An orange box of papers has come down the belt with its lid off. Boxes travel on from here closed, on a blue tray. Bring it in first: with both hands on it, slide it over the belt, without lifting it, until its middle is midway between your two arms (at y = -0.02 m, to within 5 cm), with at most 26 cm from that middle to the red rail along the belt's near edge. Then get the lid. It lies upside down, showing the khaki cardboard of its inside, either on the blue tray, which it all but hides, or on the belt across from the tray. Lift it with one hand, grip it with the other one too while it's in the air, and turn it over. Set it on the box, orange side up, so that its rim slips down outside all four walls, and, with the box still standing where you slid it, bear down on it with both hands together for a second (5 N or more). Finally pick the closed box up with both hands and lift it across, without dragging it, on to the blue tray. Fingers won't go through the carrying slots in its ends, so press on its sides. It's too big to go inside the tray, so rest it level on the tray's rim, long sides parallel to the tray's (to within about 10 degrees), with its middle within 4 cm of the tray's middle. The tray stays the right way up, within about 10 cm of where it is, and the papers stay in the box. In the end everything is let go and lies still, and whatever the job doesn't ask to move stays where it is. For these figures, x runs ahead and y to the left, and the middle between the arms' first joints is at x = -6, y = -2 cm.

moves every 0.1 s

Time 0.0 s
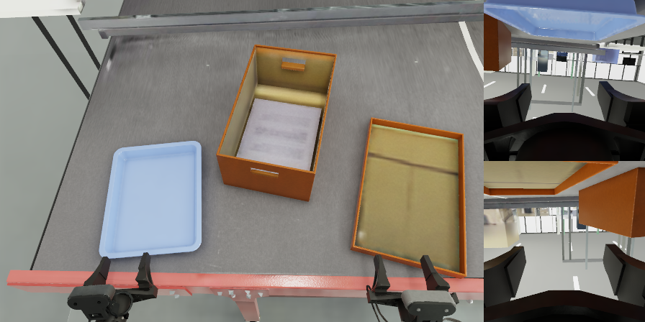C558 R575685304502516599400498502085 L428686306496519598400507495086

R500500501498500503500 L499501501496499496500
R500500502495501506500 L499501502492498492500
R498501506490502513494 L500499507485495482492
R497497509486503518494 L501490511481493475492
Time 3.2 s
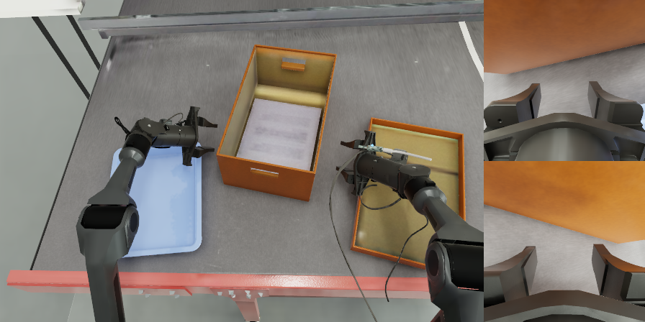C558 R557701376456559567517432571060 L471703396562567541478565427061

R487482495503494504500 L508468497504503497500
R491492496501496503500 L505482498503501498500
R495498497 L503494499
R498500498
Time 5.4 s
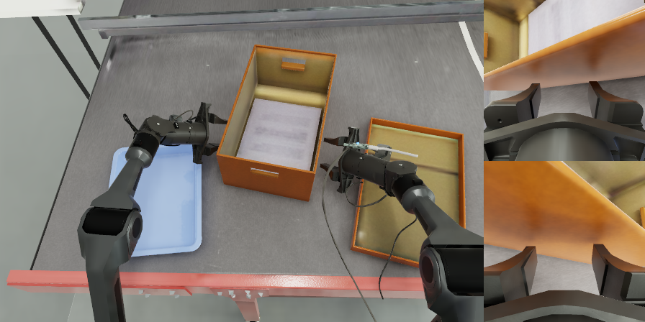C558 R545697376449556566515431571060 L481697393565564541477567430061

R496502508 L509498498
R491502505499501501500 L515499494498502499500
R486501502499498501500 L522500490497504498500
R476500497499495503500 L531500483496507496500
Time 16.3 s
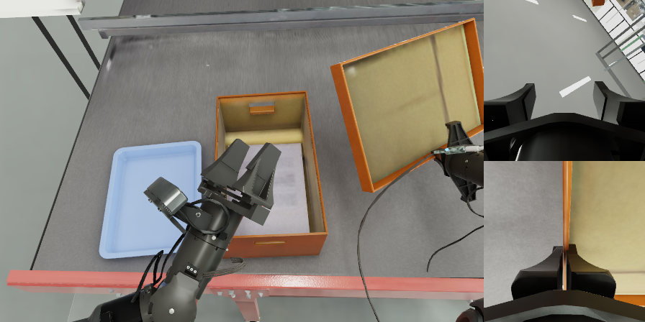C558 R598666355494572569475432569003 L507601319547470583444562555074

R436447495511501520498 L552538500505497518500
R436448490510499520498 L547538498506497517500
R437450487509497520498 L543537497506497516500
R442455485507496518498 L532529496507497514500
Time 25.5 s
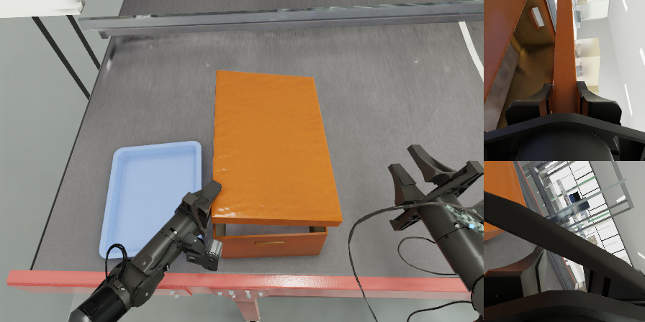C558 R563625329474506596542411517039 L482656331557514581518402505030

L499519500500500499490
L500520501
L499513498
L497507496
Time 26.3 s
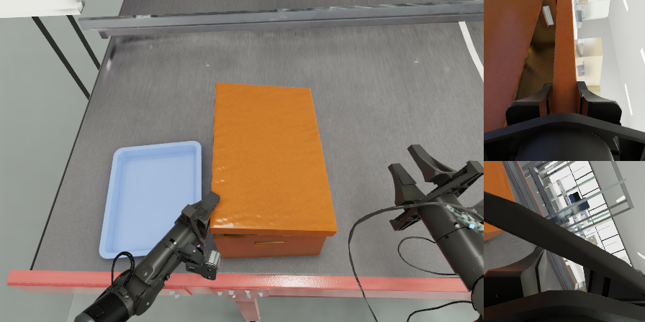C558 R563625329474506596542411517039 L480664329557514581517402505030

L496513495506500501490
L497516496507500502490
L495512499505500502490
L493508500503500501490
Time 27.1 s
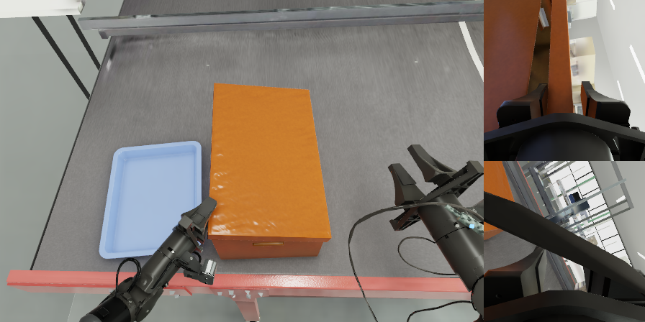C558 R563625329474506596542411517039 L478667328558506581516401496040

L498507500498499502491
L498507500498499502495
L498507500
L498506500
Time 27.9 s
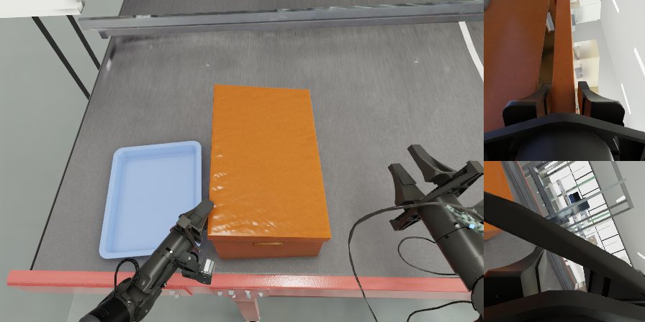C558 R563625329474506596542411517039 L476669328556509583518402499034

L484501497
L480498496500502500509
L477497495501502500507
L478492495500502500510
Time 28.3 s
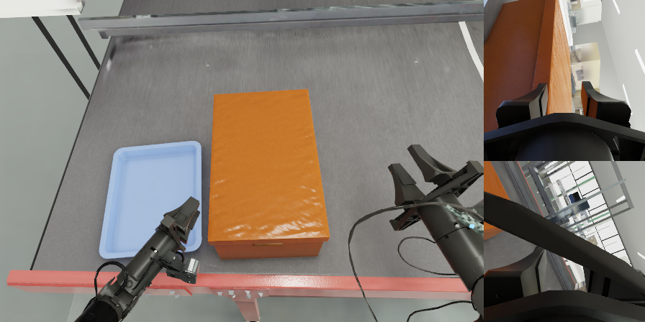C558 R563625329474506596542411517039 L468669328555509583519402498045

L482487494499503500507
L490489496
L496492499
L499495501
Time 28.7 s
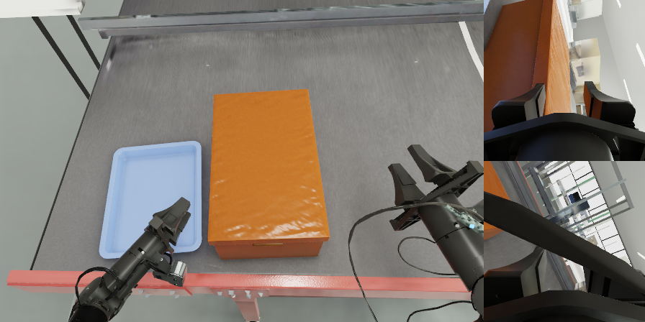C558 R563625329474506596542411517039 L465666327558510581520402498049

L497496503500498497500
L496496504500497497500
L496497504500497497500
L497498503499498498500
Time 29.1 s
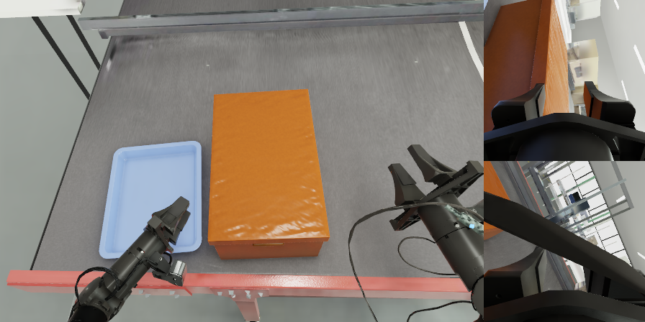C558 R563625329474506596542411517039 L464665327558509581519402497049

L498499502
L499500502
L499502501
L499503501
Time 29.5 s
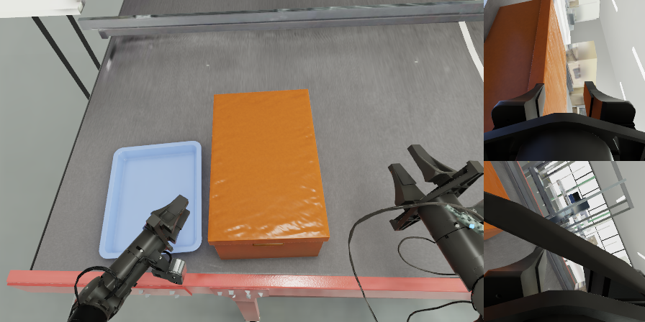C558 R563625329474506596542411517039 L464665327557508582518402498049

L499502500
L500502500
hold
hold
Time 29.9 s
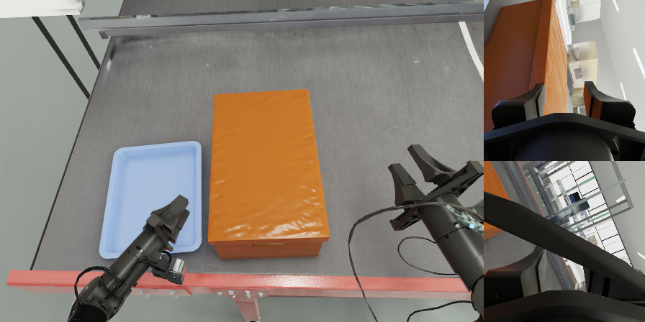C558 R563625329474506596542411517039 L464665327557509582518402498049

hold
R499503502500499497500 L497494505499497495500
R498505505499498494500 L494487511497494490500
R496510510499496488510 L488476520493488478509
R493515513498494484510 L483469527489484468509
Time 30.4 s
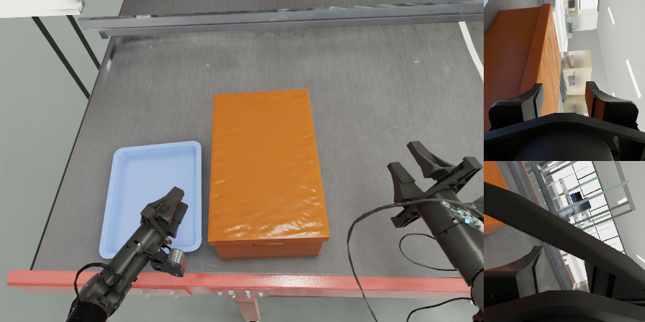C558 R563627331474509596536408518046 L462660331551506586506400503056

R488521518497490477516 L481471531484481459513
R485526521496486473512 L481476531480481455509
R482530524497483470518 L486486529477483453512
R480531523498481469513 L491493526476485453508
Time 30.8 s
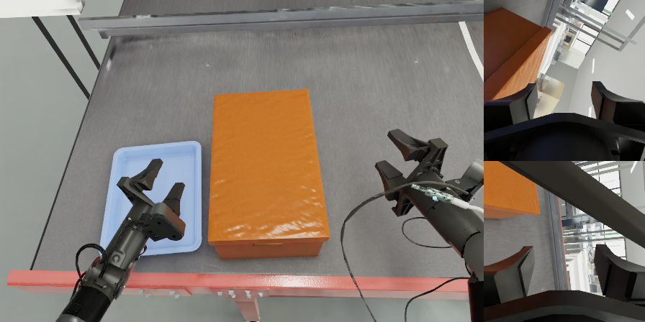C558 R560636340466524591506404527068 L456654342533509594456413523071

R478532523500478470518 L499501522475488455511
R477532523500477471512 L504505520474489456508
R475533522502475472508 L510510517473491457509
R472533520502474474500 L515513516473491458505
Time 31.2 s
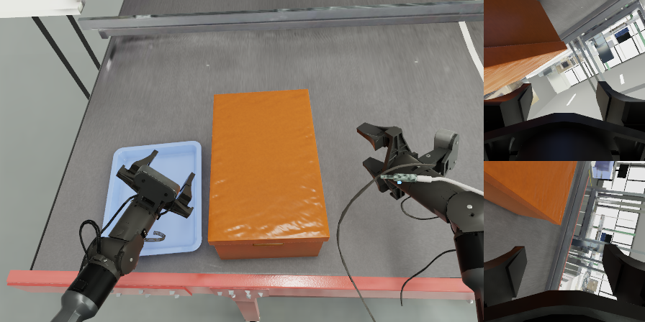C558 R555649351455539580470409527084 L457659348527528592418457537083

R470534519504472475500 L520516515472492459500
R468534517504471477500 L524517514472493460500
R468533514506471480500 L527518514471493461500
R467530511506471483500 L529518514471494461500
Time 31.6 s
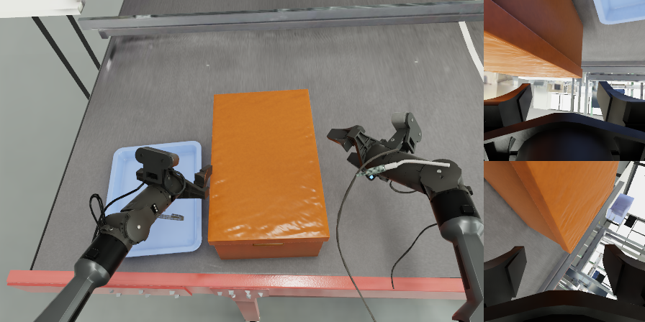C558 R546664360445551566441420514084 L467668352535548581406512533084

R469525507506473486500 L526517517471494461500
R470519504506476489500 L524516519472494462500
R473512499506479493500 L518511520476494465500
R476507496505482495500 L514508519479495469500
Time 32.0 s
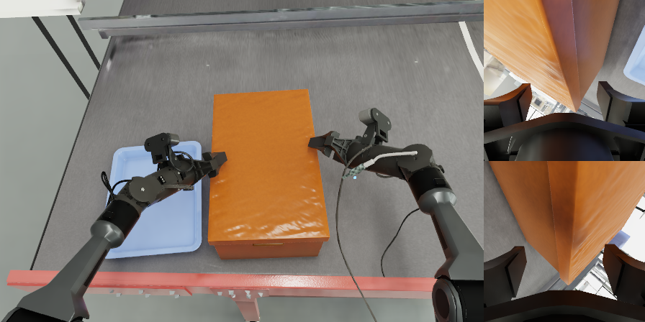C558 R540676366440558555429430497084 L474676360548557567419557510084

R480500493504485498500 L509503513485497477500
R482494491504488499500 L507498508490500482500
R487487488503491501500 L506493500496502490500
R489482487503493502500 L506489495499504495500
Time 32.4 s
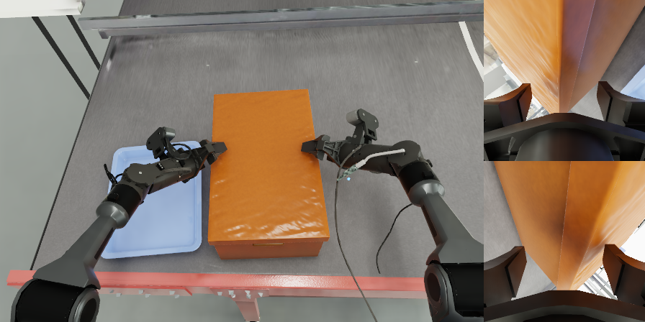C558 R537681368438560551427433490084 L475680365553557563430571495084

R492480486503495503500 L506486492501505498500
R492480486502495503500 L507486490502505499500
R492480486502496503500 L507487489502506499500
R492480486502496504500 L506487489502506500500
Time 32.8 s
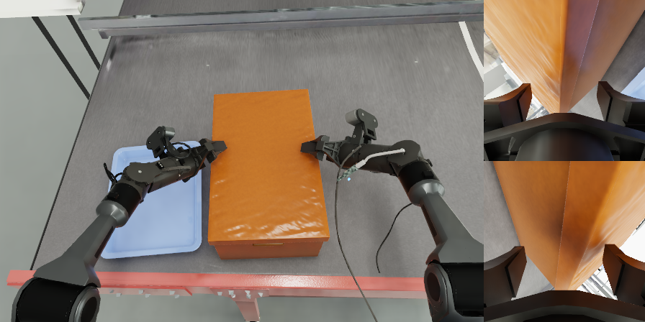C558 R536680367437560550427433488084 L476679365554557562431572495084

R494481488502497503500 L505488490502505500500
R495486491501498503500 L503490493502503500500
R497494494 L501494496
R499500497 L500498499
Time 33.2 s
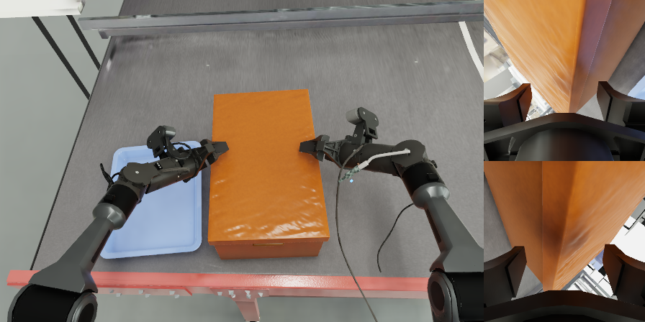C558 R534676364434557549429431485084 L477676363557555561431572499084

hold
hold
hold
hold
R499505501 L501506500
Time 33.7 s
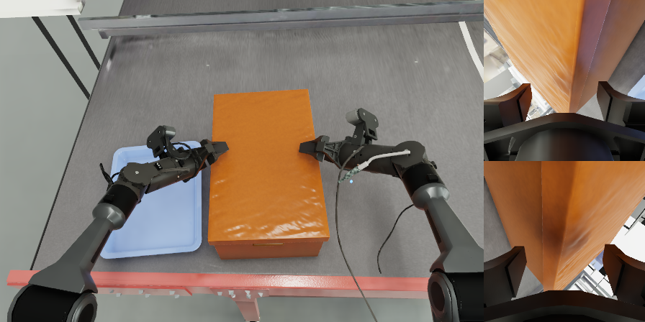C558 R534676364434557549429431486084 L477676363557555561431572499084

R497510501 L502511500
R496516501 L503521500
R495521502 L504530502
R498526502499500498500 L503535502498499501500
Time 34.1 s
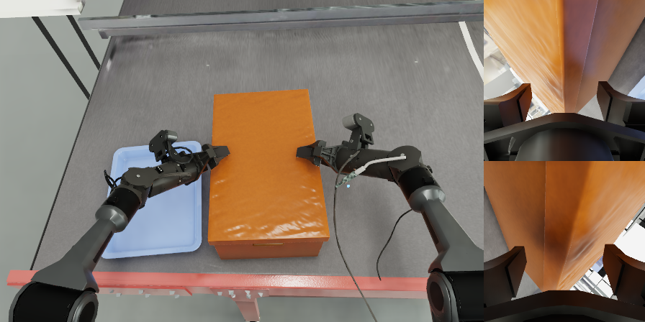C558 R532680363433557548430430485084 L477681363557555561431572500084

R501529502498500496500 L502535500496499502500
R504535499496499494500 L499539496494500504500
R507542496494498492500 L498545492492502506500
R509551493492497490500 L497554489489502508500
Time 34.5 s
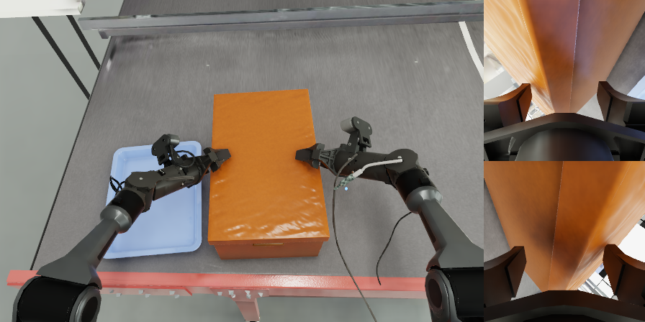C558 R532682363433557548430431485085 L477684363556555562430572500085

R510559491490496488500 L495562486487503509500
R510558491490496488500 L495561486487503509500
R509556491491496489500 L496559487488502508500
R509556491491496489500 L496559487488502508500
R509556491491496489500 L496559487488503508500
R509556491491496489500 L496559487488503508500
R509556491491496489500 L496559487488503509500
R509556491491496489500 L496559487488503508500
R509556491491496489500 L496558487488502508500
R509556491491496489500 L496559486488503508500
R509556491491496489500 L496559487488502508500
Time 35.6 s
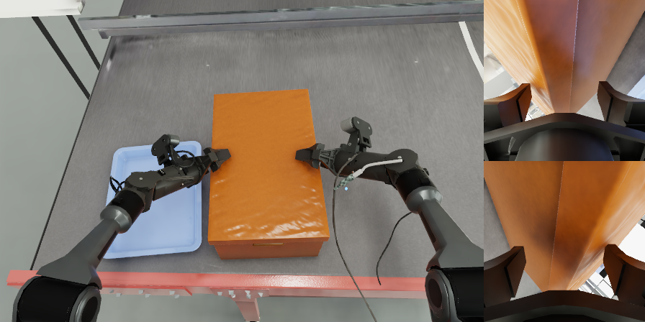C558 R532682363433557548430431485086 L477684363556555562430572500085

R509556491491496489500 L496559487488502508500
R509556491491496489500 L496559486488502508500
R509556491491496489500 L496559486487503508500
R509556491491496489500 L496559487487503509500
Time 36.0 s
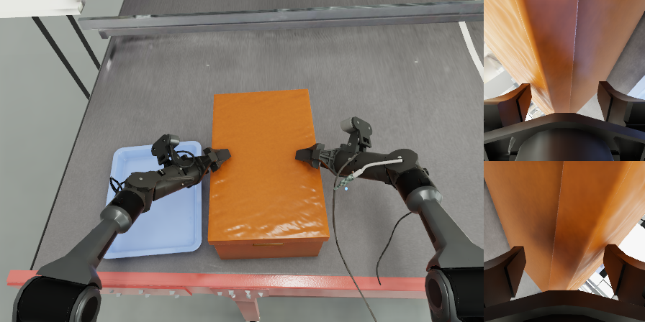C558 R532682363433557548430431485086 L477684363556554562430572500085

R506540495494498492500 L498542491491501505500
R503524499497499496500 L501525495494501502500
R500509502499500498500 L503511498497500500500
R498495504501500500500 L505496500499500498500
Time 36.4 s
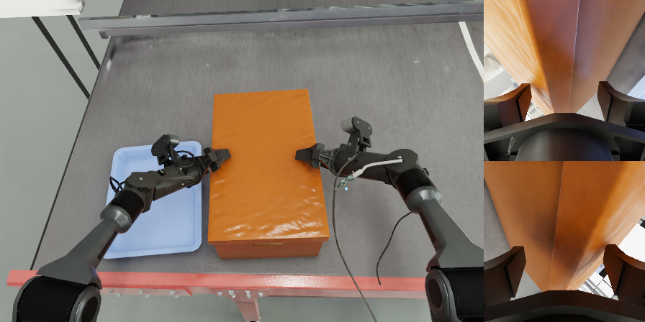C558 R532682363433557548430431485086 L477684363556555562430572500086

R498495503 L505493500
R498495503 L505489500
R499497503 L504490501
R500498503 L504492500
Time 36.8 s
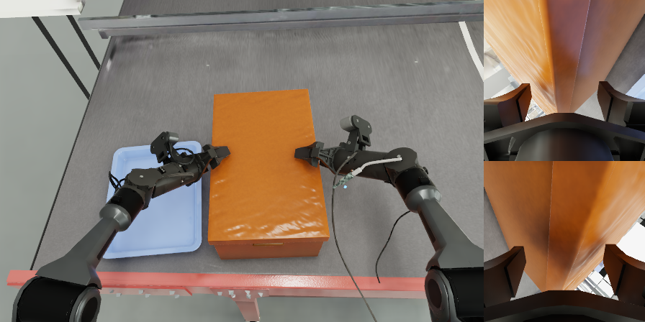C558 R532681364433557549430430485086 L477682364555556562430572498086

R500499502 L505495499
R501499503 L505496498
R501499502 L505496498
R501499502 L505497498
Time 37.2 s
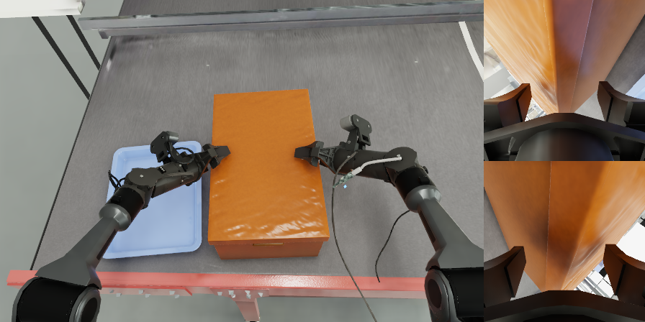C558 R532681364434557549430431485086 L477682364555556562431572498086

R501500502 L504497499
L503498499
hold
hold
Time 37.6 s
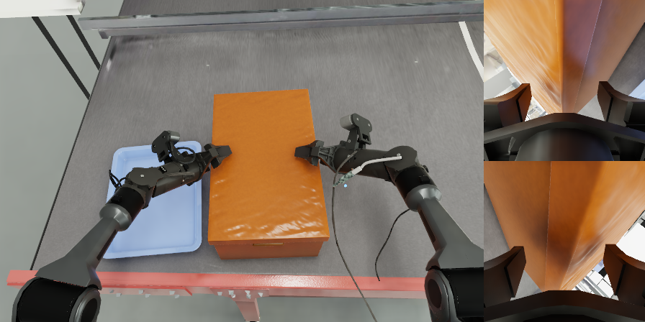C558 R532680364434557549429431485086 L478681363556555562431572498086

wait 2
R495503500 L505502501
R490504500 L510503501
R487503500 L513503502
R487502500 L512503503
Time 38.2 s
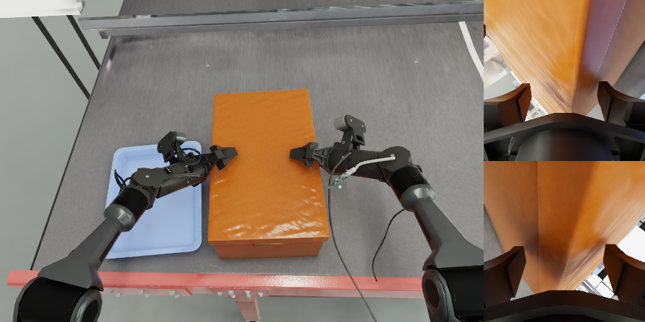C558 R529681364433557548429431484086 L482681362558555560431572500086

R484499495498500503500 L514502500499500498500
R480497490497497505500 L521501495497503496500
R469495481495493507500 L532499487496507494500
R458492473494489510500 L543497480494511491500
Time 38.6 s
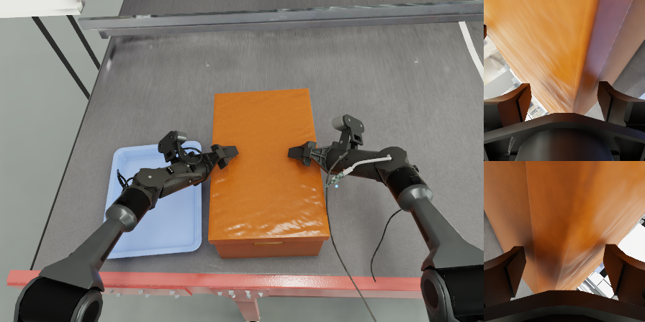C558 R528681365434557549429432485086 L482681363557555562431572500086

R460488474495489510492 L542493481496511491500
R462485476496489510492 L541488482497510491500
R462475476497490511491 L539479483497509491500
R462466476498490511493 L539470483498509491500
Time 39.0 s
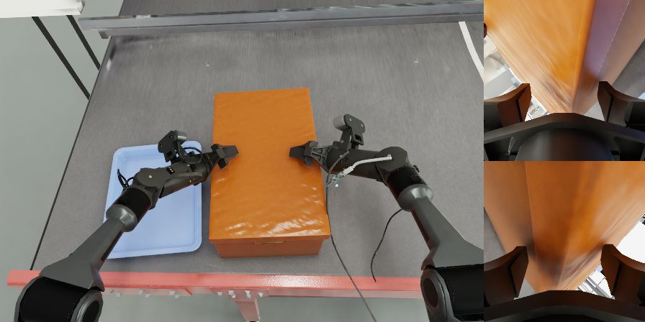C558 R529681365435557550429431486079 L482680363556555562430572499086

R462459475498489511494 L538463483497508491500
R462452474498489510500 L537457483498508491500
R462448472498489510500 L537454482498508491500
R462447470498488510500 L536453481499508490500
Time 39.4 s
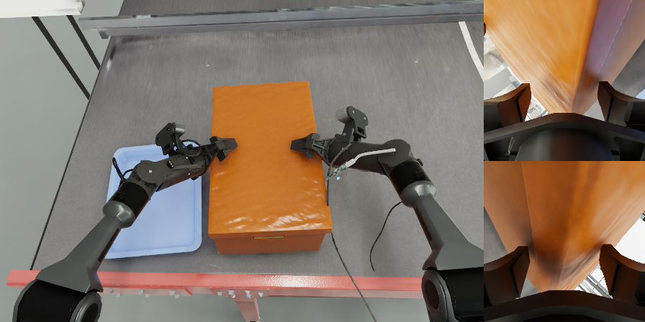C558 R529675366435557551429430487077 L482674364555555562430572498086

R459448470499488510500 L533454480499508490500
R455449470499489510500 L529455480499508490500
R448453469498489510500 L522459481499507491500
R442456468498489510500 L516462481499506491500
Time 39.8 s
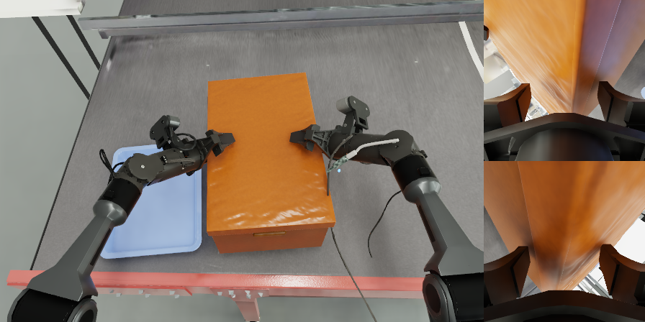C558 R527668367435556551429431486076 L480667363557556561431572499086

R432461466498489510500 L505468482500505491500
R424465465498489511500 L497473482500504491500
R419468466498489511500 L491478483501503491500
R417471467498490511500 L490482484501503491500
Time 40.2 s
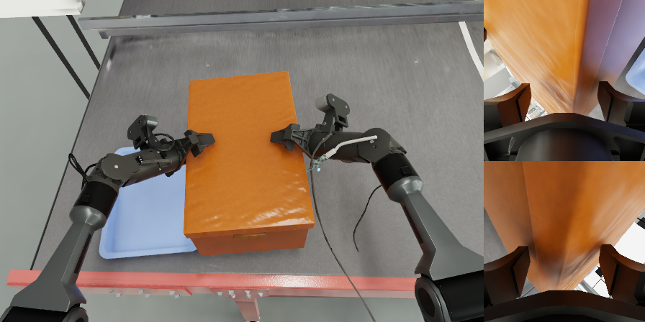C558 R517665365433556548430430485076 L470665361555557561429571498086

R418472469498491511500 L491484485500503490500
R419471470499492511500 L492484485500504490500
R420469470500493511500 L493485486500504490500
R421467471501494512500 L494485486500504490500
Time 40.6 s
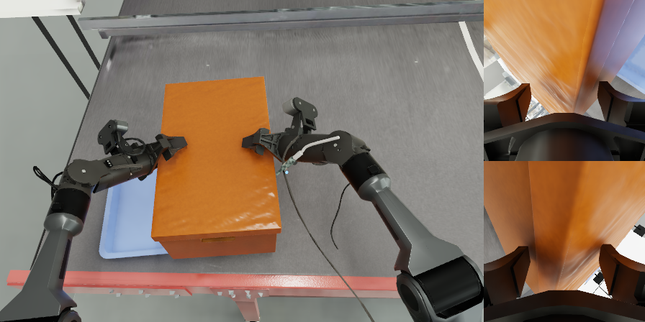C558 R499667363431558543431429484076 L452665359550558565427568495086

R422464471501494512500 L495486486500505489500
R423462472502494512500 L497486486500505489500
R424459472503495513500 L498487487500505489500
R425457472504495513500 L499487488500505488500
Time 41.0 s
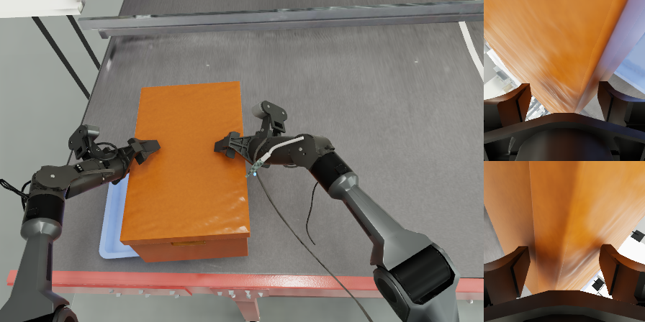C558 R483668361429558539432428484076 L437665358544559567425565492086

R425455473505495514500 L499487489500506488500
R425452473505496515500 L500487490500506488500
R426450472506496516500 L502487492501506488500
R428448470506496516500 L503489494501507489500
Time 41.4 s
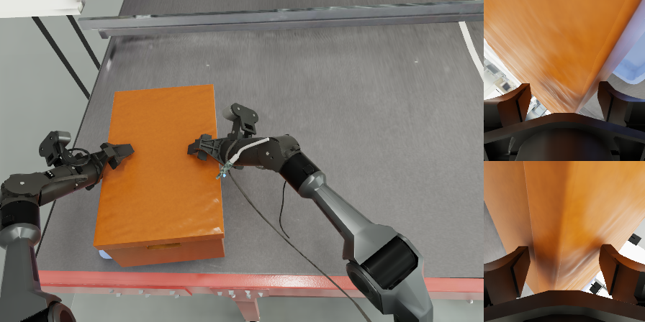C558 R468669361427558538433428482076 L422666356538560570423563487086

R432447468506495516500 L507491496500507489500
R436445467506495517500 L510493498500506489500
R443445467506495517500 L517494499500508487500
R448445467507495517500 L522495499501510486500
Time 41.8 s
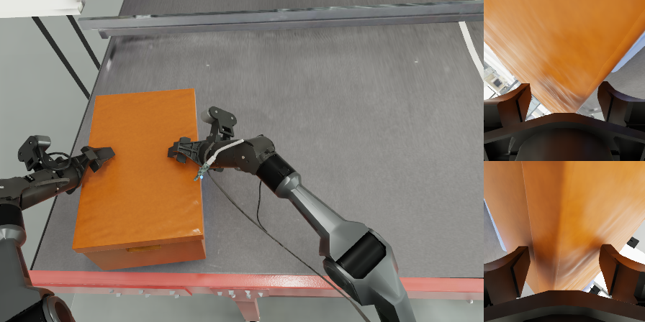C558 R457672361426558535434427482076 L411667355532562571422560483086

R454445468507496516500 L529496500501511486500
R458444469508497516500 L533495501501511485500
R463443471508498517500 L537496502501511484500
R465444471508498518500 L539496503501511484500
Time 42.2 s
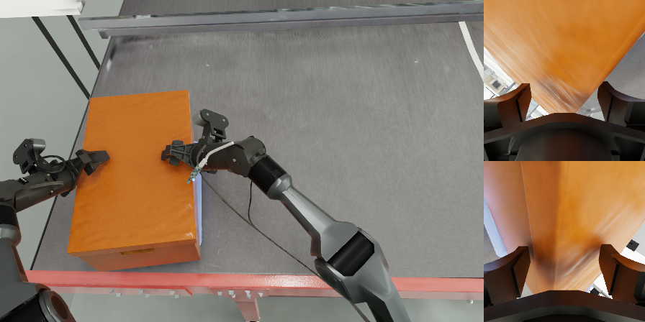C558 R453673360426558534434428481076 L407669354532563571421559484086

R467446472507498518500 L541496503501510484500
R468449472507498517500 L542497503501510484500
R468450472507498517500 L543498502501510484500
R468453473507498517500 L543499502501510484500
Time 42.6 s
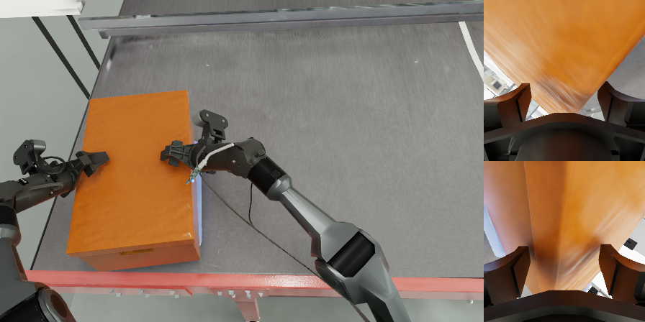C558 R453673360426557535435427481076 L407670354532563571420558484086

R469455473507498516500 L543500503501510484500
R469457474506498515500 L544501503501510483500
R470462474505498514500 L545501502500510483500
R471466474504498513500 L546502502499510482500
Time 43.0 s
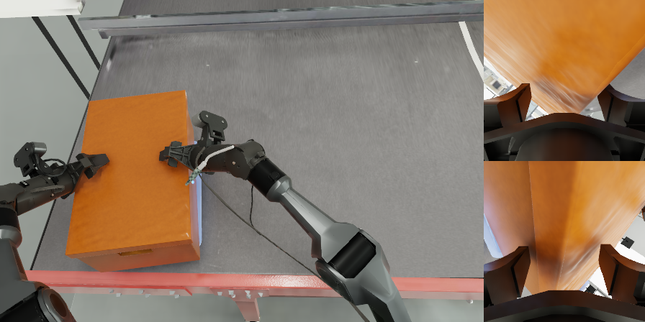C558 R452673360425556536436426480076 L406672354531563571420558484086

R471472474504498511500 L547503502498510482500
R471477473503497510500 L548504501498511482500
R473482474502497508500 L546505501497510482500
R475488476502498507500 L545506501497510483500
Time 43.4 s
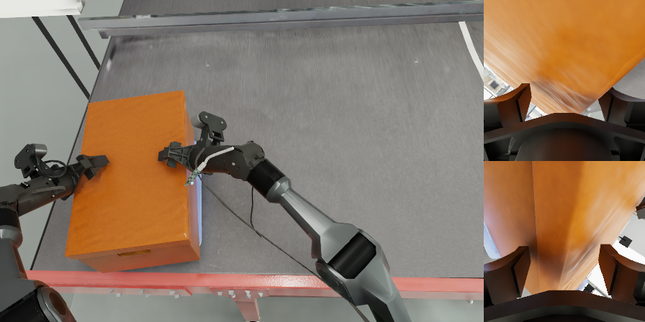C558 R451673360424554536437425479075 L405674354531563571420557483086

R482491482503499505507 L534505503498507486500
R488493488504500503507 L523505505499504489500
R493495492504501501507 L515504506499502491500
R499496497504502500500 L508502508499499493500
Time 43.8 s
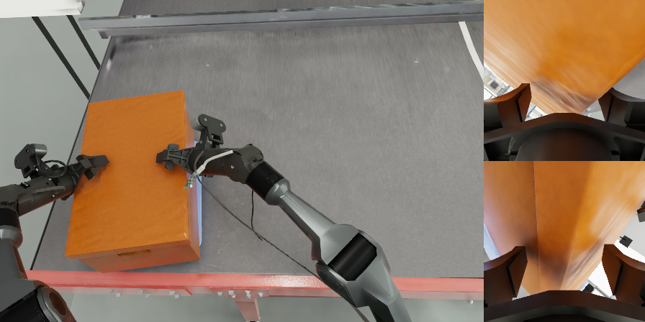C558 R451674359425555536436426479083 L405674354531563571420558483086

R499492497505502501500 L509502508499500493500
R499487499505502502500 L510503507500500493500
R499487499506501502500 L510503507500501493500
R499487500506501501500 L510503507501501493500
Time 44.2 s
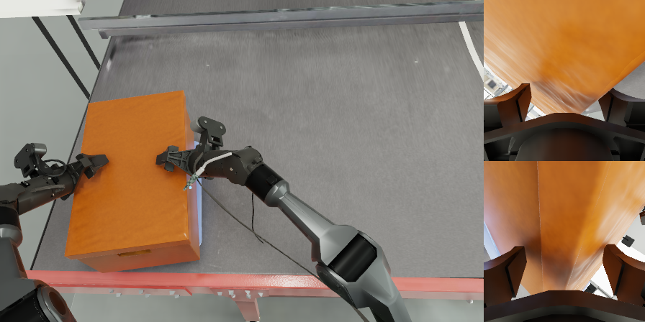C558 R451675358425555536436426480084 L405674354530564571421558481086

R499487499506501501500 L510503507501501493500
R499487500506501501500 L510503506501501493500
R498487499505500502500 L510502506500501494500
R498488500504500502500 L510503504500501495500
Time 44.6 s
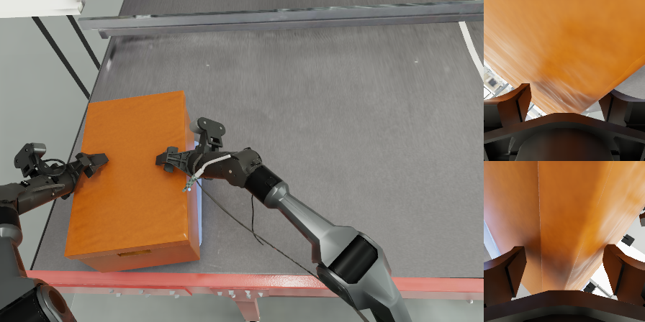C558 R451675358426555538435427479084 L405674355531563571422559481086

R499489500503500502500 L510503504500501495500
R499490500503500502500 L510502503500502495500
R499490501502500502500 L509502503500502495500
R499491501 L510502502499502496500
